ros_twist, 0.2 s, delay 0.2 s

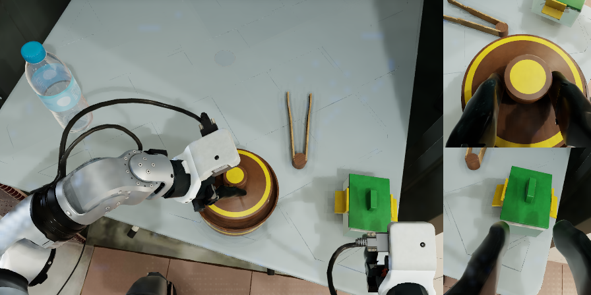R 237 -250 115, 79 -3 -62, 7 -99 14, 34. L 306 -25 127, 32 -68 -66, -90 -43 0, 36. Camera 88 -32 681, 43 5 -90, 11 -99 0

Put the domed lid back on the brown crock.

right_twist: {linear: {x: 0.000, y: 0.000, z: 0.000}, angular: {x: 0.00, y: 0.00, z: 0.00}}
right_gripper: {position: 0.034}
left_twist: {linear: {x: 0.002, y: 0.000, z: -0.001}, angular: {x: -0.02, y: -0.01, z: -0.01}}
left_gripper: {position: 0.048}
